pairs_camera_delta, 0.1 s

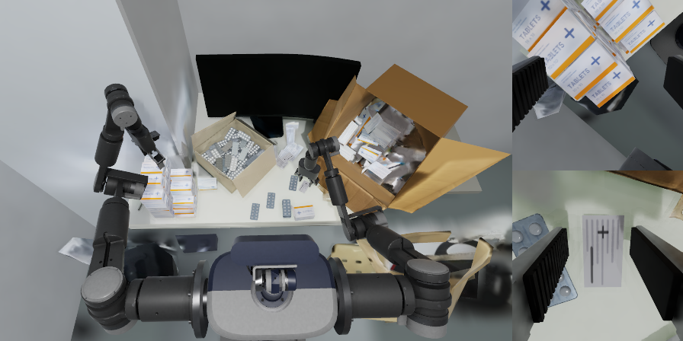R 230 52 1408, 7 37 92, 85 46 -25, 44. L -359 -35 1073, 0 48 88, 75 58 -32, 75. Camera 1283, 0 -49 -87

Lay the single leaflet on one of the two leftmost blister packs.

R: position x=+1 y=+4 z=+9 rotation rx=+0.0 ry=+0.2 rz=+0.4 grip=-1 | L: position x=+0 y=+0 z=+0
